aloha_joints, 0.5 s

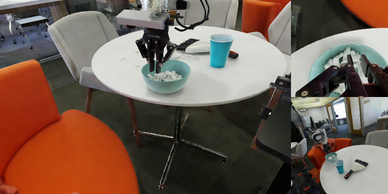R joints 35 35 -14 -121 28 154 77, 535 193 98, 0 9 -100, 99 16 1, 20. Camera 175 601 372, 58 -57 -58, -73 -68 -7
[0.602, 0.617, -0.246, -2.120, 0.486, 2.696, 1.344, 0.23]

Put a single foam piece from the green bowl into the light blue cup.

[0.633, 0.716, -0.240, -2.112, 0.471, 2.801, 1.338, 0.23]
